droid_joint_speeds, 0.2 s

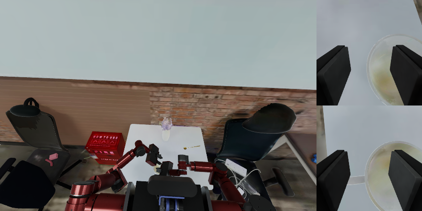R joints 152 -96 2 86 -132 55 16, 264 55 101, 20 61 -77, 97 -22 8, 40. L joints -112 -102 139 -91 -38 86 36, 358 35 102, -13 -62 -77, -99 11 8, 41. Camera -52 46 1213, 69 2 -72, 5 -100 1

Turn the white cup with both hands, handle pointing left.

[0.16, 0.26, -0.11, -0.18, 0.96, -0.47, -1.25, 0.49, 0.40, 0.11, 0.09, -0.60, 0.57, -0.08, -0.69, 0.49]
